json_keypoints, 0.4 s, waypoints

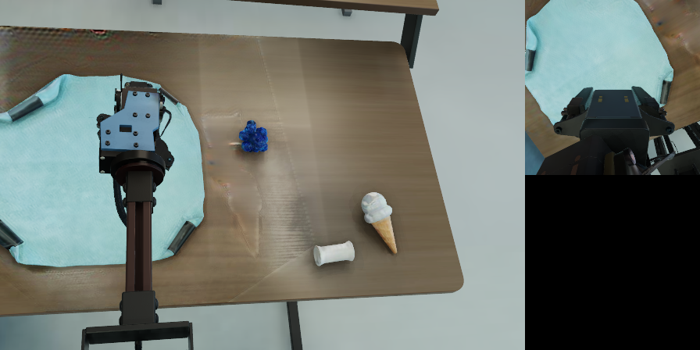R 329 24 137, 20 6 -98, -49 -86 -16, 48. Camera -4 -2 743, 44 -19 -88, -7 -98 18
{"arm": {"points": [304.9, 16.0, 253.9, 345.9, 52.8, 142.0, 312.6, -5.3, 131.3]}}

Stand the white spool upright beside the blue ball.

{"arm": {"points": [259.0, -51.8, 218.7, 316.7, -63.3, 108.7, 264.3, -106.3, 106.6]}}
